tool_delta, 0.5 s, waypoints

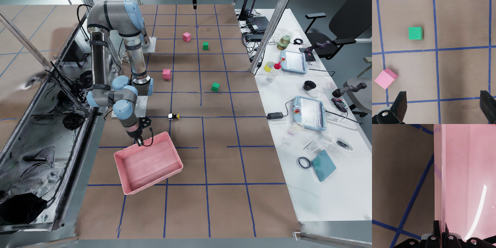R -259 862 360, 5 99 -11, 43 -12 -89, 5. L 68 606 1364, 11 99 -1, -3 -1 -100, 87. Camera 1012, 0 87 49, 100 0 0

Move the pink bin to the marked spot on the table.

R543512440501503480495
